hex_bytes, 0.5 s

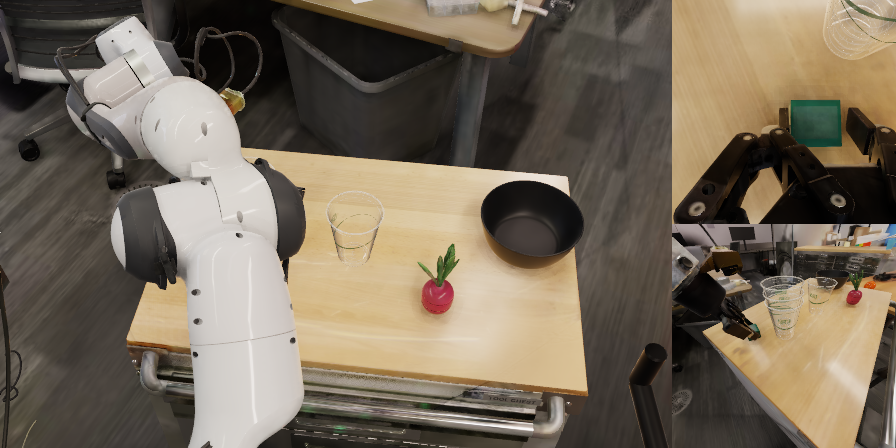R -201 1011 943, 43 87 -25, -50 0 -86, 53. Camera 1033, 0 75 66, 100 0 0

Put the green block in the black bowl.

7FB8068037FE809801FF8
